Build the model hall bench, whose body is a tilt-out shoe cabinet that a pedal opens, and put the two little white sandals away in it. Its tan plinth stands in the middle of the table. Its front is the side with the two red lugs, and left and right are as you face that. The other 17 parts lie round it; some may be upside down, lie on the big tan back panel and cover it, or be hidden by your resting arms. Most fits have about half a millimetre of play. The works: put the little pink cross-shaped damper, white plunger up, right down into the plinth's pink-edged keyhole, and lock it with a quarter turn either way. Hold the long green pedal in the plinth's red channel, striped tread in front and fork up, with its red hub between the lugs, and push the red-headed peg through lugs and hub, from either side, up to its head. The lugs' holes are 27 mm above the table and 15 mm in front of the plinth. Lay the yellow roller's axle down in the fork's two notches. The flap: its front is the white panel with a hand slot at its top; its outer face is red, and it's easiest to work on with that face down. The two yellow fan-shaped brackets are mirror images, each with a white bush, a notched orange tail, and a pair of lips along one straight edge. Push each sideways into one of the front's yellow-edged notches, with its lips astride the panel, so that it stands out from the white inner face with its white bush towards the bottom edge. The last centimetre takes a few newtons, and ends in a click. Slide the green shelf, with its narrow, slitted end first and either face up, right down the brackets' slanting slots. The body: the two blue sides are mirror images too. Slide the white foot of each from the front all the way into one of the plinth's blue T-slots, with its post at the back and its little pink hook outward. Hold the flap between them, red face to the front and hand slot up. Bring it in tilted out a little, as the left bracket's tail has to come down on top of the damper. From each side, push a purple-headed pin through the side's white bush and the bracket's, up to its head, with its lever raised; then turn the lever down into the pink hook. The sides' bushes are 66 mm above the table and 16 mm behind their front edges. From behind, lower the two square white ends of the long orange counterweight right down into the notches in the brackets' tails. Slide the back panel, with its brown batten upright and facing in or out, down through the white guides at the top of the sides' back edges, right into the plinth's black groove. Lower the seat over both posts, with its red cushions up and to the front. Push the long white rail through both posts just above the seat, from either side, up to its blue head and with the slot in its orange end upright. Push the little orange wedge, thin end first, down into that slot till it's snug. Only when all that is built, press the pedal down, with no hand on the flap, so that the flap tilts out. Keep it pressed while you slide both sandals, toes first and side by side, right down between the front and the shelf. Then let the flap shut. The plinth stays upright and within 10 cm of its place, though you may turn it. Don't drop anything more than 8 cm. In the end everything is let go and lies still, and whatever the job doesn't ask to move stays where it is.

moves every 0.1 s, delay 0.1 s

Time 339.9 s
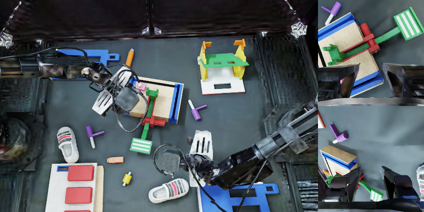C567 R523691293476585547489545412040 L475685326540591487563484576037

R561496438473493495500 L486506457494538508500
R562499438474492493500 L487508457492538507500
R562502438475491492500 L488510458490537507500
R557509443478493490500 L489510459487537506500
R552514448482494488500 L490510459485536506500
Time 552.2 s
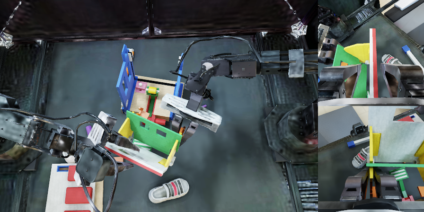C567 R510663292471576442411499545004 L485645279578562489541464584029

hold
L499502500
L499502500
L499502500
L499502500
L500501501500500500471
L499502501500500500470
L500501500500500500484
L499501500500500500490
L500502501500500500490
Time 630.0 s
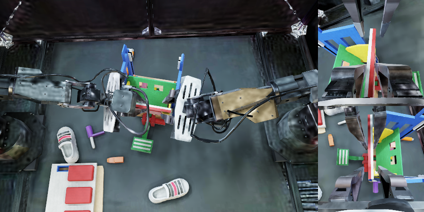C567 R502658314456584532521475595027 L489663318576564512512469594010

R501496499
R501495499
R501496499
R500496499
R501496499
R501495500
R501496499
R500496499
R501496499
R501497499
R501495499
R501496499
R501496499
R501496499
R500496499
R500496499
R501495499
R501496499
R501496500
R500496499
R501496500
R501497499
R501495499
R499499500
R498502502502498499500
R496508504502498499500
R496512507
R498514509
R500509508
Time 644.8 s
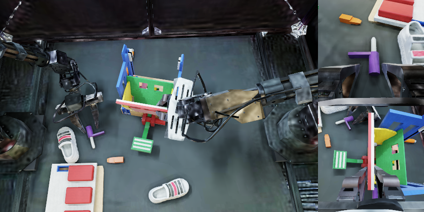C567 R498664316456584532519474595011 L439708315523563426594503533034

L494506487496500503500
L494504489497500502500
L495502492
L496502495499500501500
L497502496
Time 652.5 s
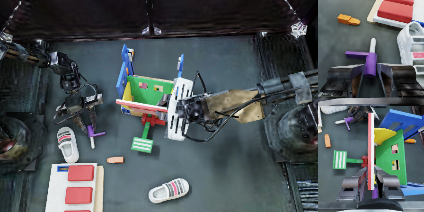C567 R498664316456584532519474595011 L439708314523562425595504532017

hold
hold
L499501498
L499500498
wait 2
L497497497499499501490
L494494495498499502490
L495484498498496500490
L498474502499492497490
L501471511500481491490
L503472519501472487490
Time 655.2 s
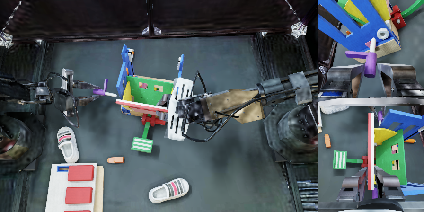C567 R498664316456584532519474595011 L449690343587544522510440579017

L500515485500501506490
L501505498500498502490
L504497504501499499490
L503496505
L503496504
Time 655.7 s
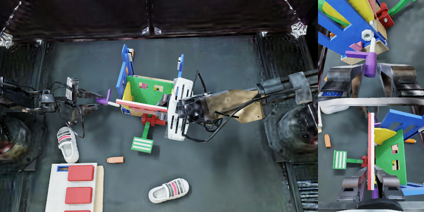C567 R498664316456584532519474595011 L450695337585549521516439578017

L502497505
L502497505
L503497505
L503496505
L503497505
L503496505
L503497504
L503495505
L503497504
L503496505
L503496504
L503496505
L503497504
L503496505
L503496505
L503497504
L503496505
L503496504
L503496505
L503497504
L503496504
L503496504
L502497504
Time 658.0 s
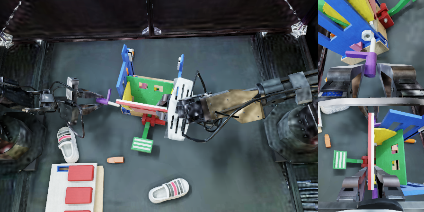C567 R498664316456584532519474595011 L450694337585549521516439578017

L501498503
L501499502
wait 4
L499501499500499500490
L497503497500498500490
L497503495
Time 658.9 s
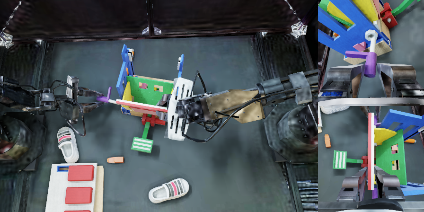C567 R498664316456584532519474595011 L451693339585548523514438577017

L495505494500499500490
L494506495500498500490
L495504497500498500490
L498502500
L497503499
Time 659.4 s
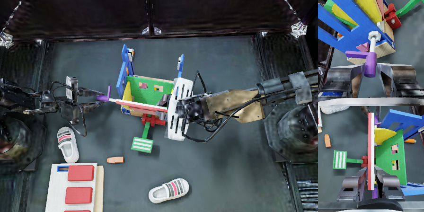C567 R498664316456584532519474595011 L451693339585545526509437577017

L497504498
L498502498
L498502498
L498502498
L498502498
L498501499
L498502499
L498502498
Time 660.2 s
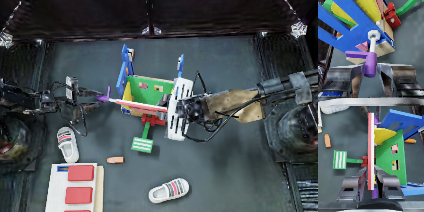C567 R498664316456584532519474595011 L451693339585546526510437577017

L498502499
L498502499
L499501498
L498502498
L498502498
L498501499
L498501499
L498502499
L498502499
L498502499
L498502499
L498502499
L498502498
L498501499
L498501499
L498501499
L496505496
L494510491499501502490
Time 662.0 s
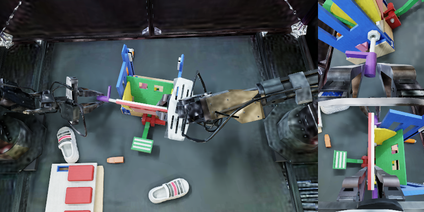C567 R498664316456584532519474595011 L451693339585545526510437577017

L499508493
L503505494499501501490
L502504496
L503503497
L504502498
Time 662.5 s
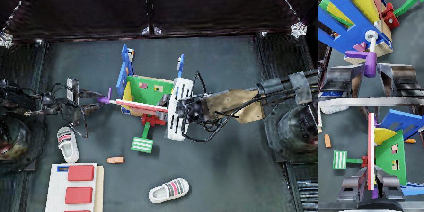C567 R498664316456584532519474595011 L452694338585546526509438578017

L505502497
L506502497501500500490
L505502497
L506502496
L505502495
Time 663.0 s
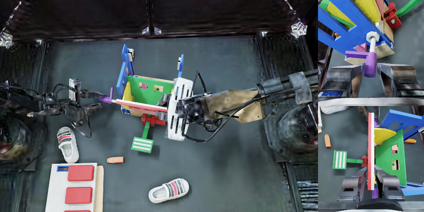C567 R498664316456584532519474595011 L454694338585545528507438578017

L504503496
L501502497500501500490
L501500500
hold
hold
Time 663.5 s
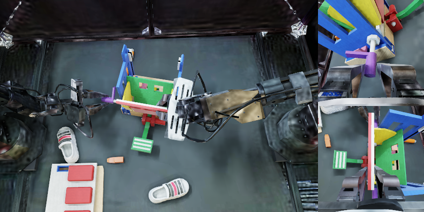C567 R498664316456584532519474595011 L455694338585544528507437577017

hold
L499502500
L499501500
hold
hold
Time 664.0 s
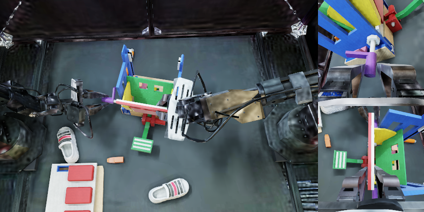C567 R498664316456584532519474595011 L455694338585544527508437577017

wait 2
L500503498
L501504496500501501490
L501504496
L501504496
L502504496
L503504496
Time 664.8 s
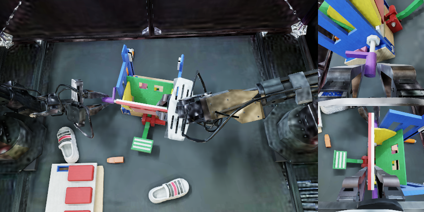C567 R498664316456584532519474595011 L455694338585544528507437578017

L503504496
L502505495
L503504496
L503504496
L503504496
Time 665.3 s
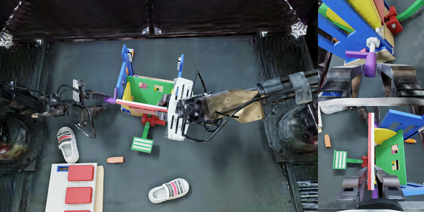C567 R498664316456584532519474595011 L457694338586544528507437578017

L503504496
L503504496
L502503496
L501502498
L501500500501500501490
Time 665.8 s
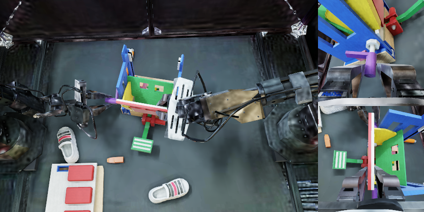C567 R498664316456584532519474595011 L458694337586544528507437578017

hold
hold
hold
hold
hold
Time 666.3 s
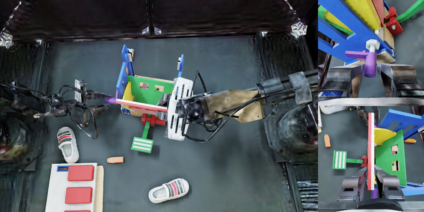C567 R498664316456584532519474595011 L458694337585544528507437577017

L501500497500501500490
L502501495
L503502495500502501490
L505503495
L506503495
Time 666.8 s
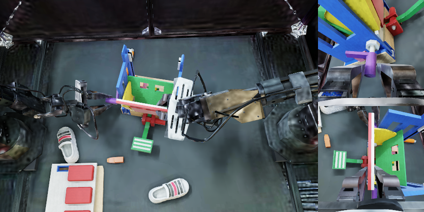C567 R498664316456584532519474595011 L459694337585544528507437577017

L507503495
L506502495
L506501495
L505501495
L504502495
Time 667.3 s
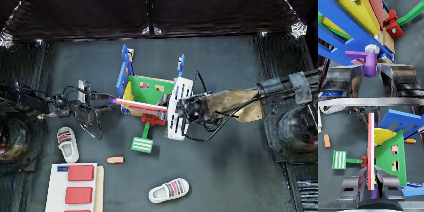C567 R498664316456584532519474595011 L461694337585544528507437577017

L503500497500501501490
L502498500500500500490
L501498500
L502498499
L502498500
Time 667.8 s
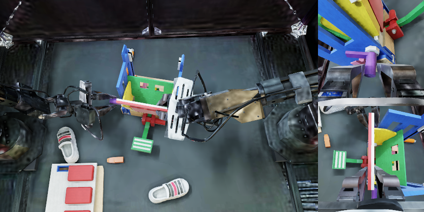C567 R498664316456584532519474595011 L462694337585545528508437577017

L501499499
L502498499
L502498499
L501498498
L501498499
L502498499
L501498499
hold
L501498499
L501499498
L501498499
L501498499
L501498499
L501498498
L501498499
hold
L501498499
L501498499
hold
L501498499
hold
L501498499
L501499499499501500490
L501500498498501501490
L501501498492501502490
L502500497487501503490
L501500497485501504490
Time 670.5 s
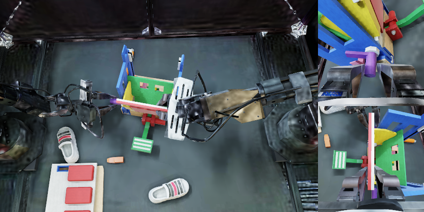C567 R498664316456584532519474595011 L462694336584547526508441580017

L501500499485502505490
L501500499486502504490
L501500499488502504490
L501499499489502504490
L501500500489502504490
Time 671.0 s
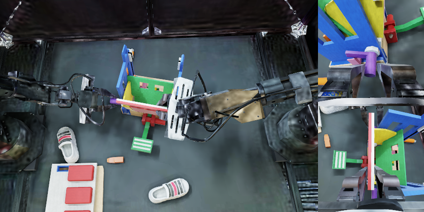C567 R498664316456584532519474595011 L462694336582556513509466594017

L501501499488503503490
L500503499487503504490
L502502499486503504490
L502502498485503504490
L501502500488502503490
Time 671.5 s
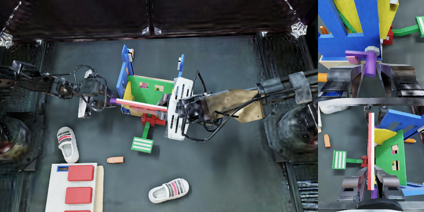C567 R498664316456584532519474595011 L462694336579561499511489599017

L501502500492502503490
L502500501497502502490
L502498502500501500490
L501499502
L502498502
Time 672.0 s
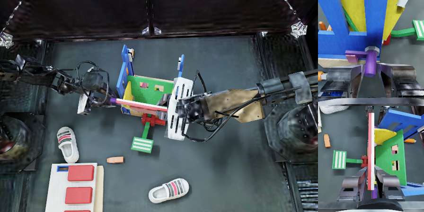C567 R498664316456584532519474595011 L462694336577563492513498599017

L502499501
L502498502
L502499502
L502498501
L502499501
L502499502
L502499501
L502499501
L502498502
L502498501
L501499501500500500514
L501499500500500499512
L501499500500500499509
L501500500
hold
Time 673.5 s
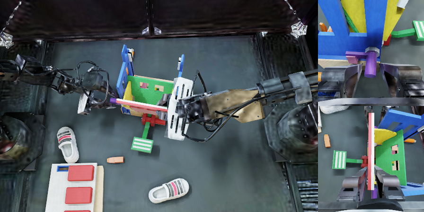C567 R498664316456584532519474595011 L462694336578562492513498599027

hold
R502500502
R504501504
R504500507498500500490
R505500510496500500490
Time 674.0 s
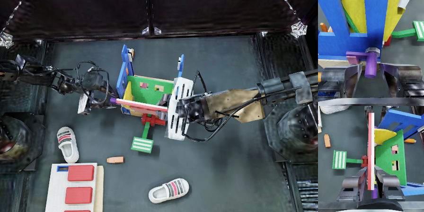C567 R498664316456584532519474595011 L462694336578562492512497599027

R505499512494500500490
R505499512493501501490
R505499512493501501490
R505499512493501501490
R504500509496501500490
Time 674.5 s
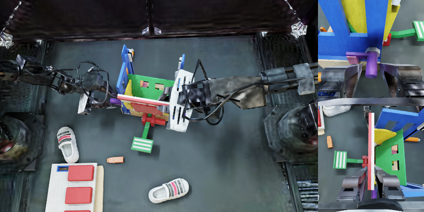C567 R499663320454586524519483597011 L462694336578562492513498599027

R504499509496501501490
R504500509495501501490
R504500510496501501490
R504501508497501500490
R502501505
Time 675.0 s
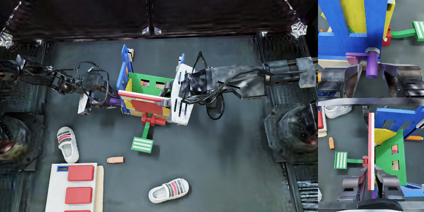C567 R499663322453586518519490598011 L462694336578562492513498599027

R500502503
R499501504
R500502503
R500501503
R500501503
R500502503
R499501504
R499500503
R499500504
R499501503
R500501503
R499501503
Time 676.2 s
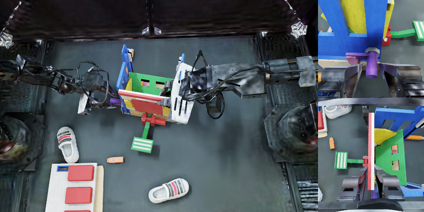C567 R499663322453586517519491598011 L462694336578562492513498599027

R500502503
R500502503
R500501503
R500502502
R500502503
R500502503
R500501503
R499502502
R500502502
R500502502
R500502502
R500502502
R500502502
R500502502
R500501501500500500520
R500502500500500499520
R500502499500500499515
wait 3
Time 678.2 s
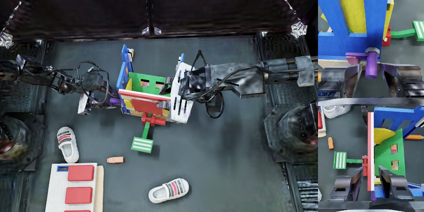C567 R499663323454587518519491598029 L462694336578562492513497599027

R500501498
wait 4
R500494497500499501500 L495500498499500501505
R499489496 L491501496499500502505
R500482496 L484494500499498501500
R501476497 L480487505500495500500
R504468497499500502500 L479482521502484499500
R506462496 L480481530503475499500
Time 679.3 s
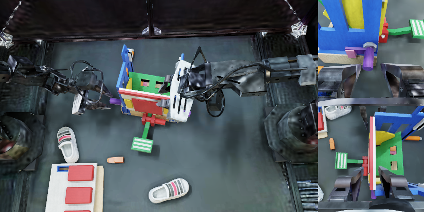C567 R499659322454587518519490598029 L457692336577563494509499600031

R516464494496505503500 L488483545501466499500
R525469492493510503500 L495485554499461500500
R540481489487519503500 L501493558495459503500
R552494485482525502500 L506496560492458504500
R560510484479529500500 L510500559489459504500
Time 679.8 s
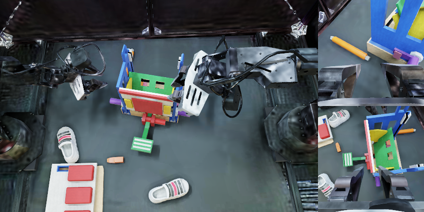C567 R507647321453587516532500595029 L452687354570564530462498593031

R564519484478531498500 L512503558488460505500
R565527484478532496500 L515504555486461504500
R565530484479533495500 L515508552483460503500
R565533484480534495500 L518510542482464502500
R564535483480534494500 L520513534482469502500
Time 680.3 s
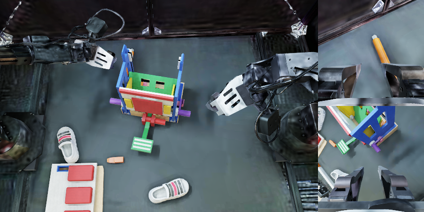C567 R536654315462592508577527557029 L456691380535579550412510547031

R560534484482531494500 L517510522486478501500
R556534485483530494500 L513506515490485500500
R541527489488522495500 L508497512496492499500
R529522491491514496500 L505489511500496498500
R515515496495507496500 L503487510502498498500
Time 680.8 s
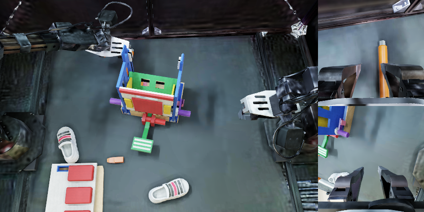C567 R557664310468595501594532513029 L461697386521588542403513520031

R506509498498504497500 L502489508502499498500
R502507499499503497500 L502490507502499498500
R502507499499501497500 L502491507
R502507498 L502490508503499499500
R502506498 L502491507
